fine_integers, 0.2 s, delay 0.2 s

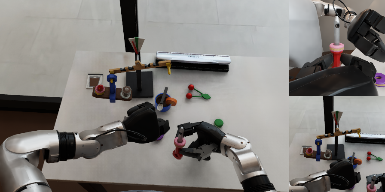R 208 -87 85, -44 89 11, 86 45 -24, 15, tips -12 67 124, -12 90 121, -48 37 56. L 293 -1 61, 49 0 -87, -1 -100 0, 48, tips 26 56 123, 28 114 129, 51 42 48. Camera 0 -6 709, 50 1 -86, 1 -100 -1
20827,-8699,8543,-9392,-11645,-7128,1464,-1220,6731,12364,-1204,9027,12145,-4799,3660,5609,29276,-133,6137,30379,-81,7875,4841,2598,5619,12290,2831,11374,12888,5087,4238,4766

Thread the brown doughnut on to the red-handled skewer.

20804,-8828,8425,-9461,-11611,-7125,0,-1221,6724,12363,-1212,9055,12154,-4799,3660,5605,29064,-266,6028,30256,-188,8174,5561,2596,5625,12290,2825,11346,12885,5084,4240,4752
